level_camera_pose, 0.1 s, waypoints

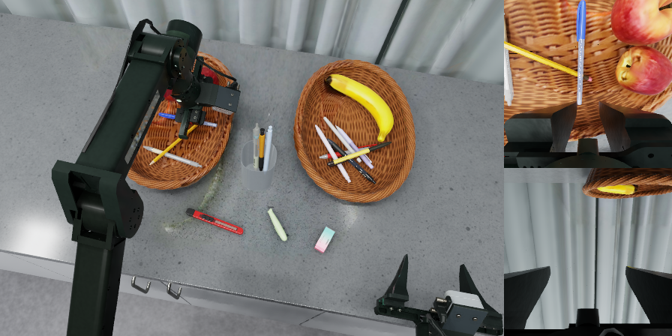R 284 600 114, 18 6 98, -98 0 18, 84. L -103 700 468, 19 96 21, 19 -25 95, 28. Camera 775, 1 90 43, 100 -1 0
R571650278518506598402500518084 L474675367519596521519475595028

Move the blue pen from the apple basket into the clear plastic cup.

L475678366517597518522479595028
